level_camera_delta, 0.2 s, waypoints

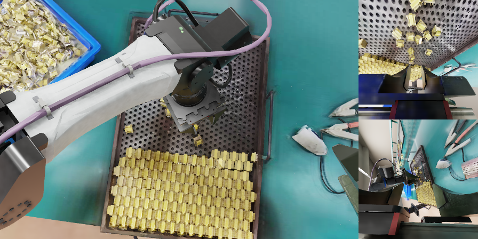R 246 595 111, -24 41 88, 37 88 -31, 87. L 40 698 209, 9 99 6, 89 -10 44, 31. Camera 751, 0 96 29, 100 0 0

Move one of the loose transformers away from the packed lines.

R500500499499500502500 L497505495496500502499
